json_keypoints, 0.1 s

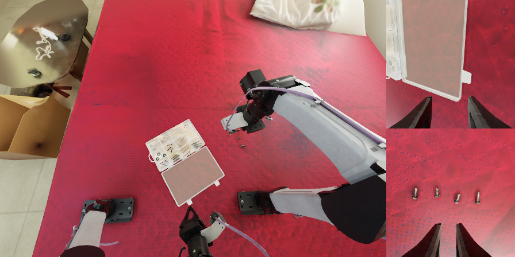R 291 -244 122, 0 0 -100, 96 26 0, 14. L -19 -25 88, 59 11 -80, -70 -43 -57, 33. Camera 108 -32 633, 34 -2 -94, -5 -100 0
{"right": {"points": [290.4, -243.3, 242.2, 274.2, -248.4, 122.3, 306.8, -239.4, 122.2]}, "left": {"points": [-89.7, -37.8, 184.3, -37.9, -36.4, 72.9, -0.6, -13.5, 103.2]}}

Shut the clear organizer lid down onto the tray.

{"right": {"points": [290.4, -243.3, 242.2, 274.7, -248.2, 122.3, 306.3, -239.6, 122.2]}, "left": {"points": [-92.4, -39.4, 155.8, -33.2, -35.2, 48.3, 1.7, -14.4, 81.0]}}
